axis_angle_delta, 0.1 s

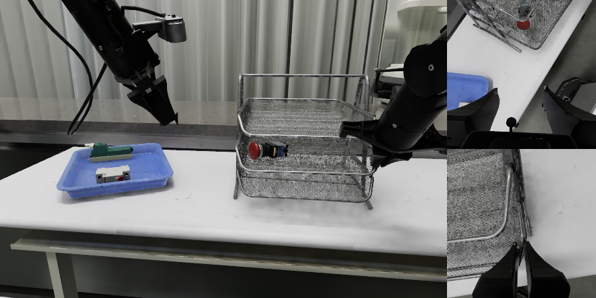R 337 -269 122, 67 -1 -75, -14 -98 -11, 7. L 271 96 212, 40 -34 -85, -84 -51 -19, 57. Camera -172 -61 283, 95 12 -29, 13 -99 0

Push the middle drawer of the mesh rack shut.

right position: 1.2 0.2 0.3; rotation: 0.73 -0.61 -0.30 1.4; gripper: 0.0
left position: -0.1 -0.3 -1.0; rotation: 0.00 0.98 0.21 2.0; gripper: 5.8
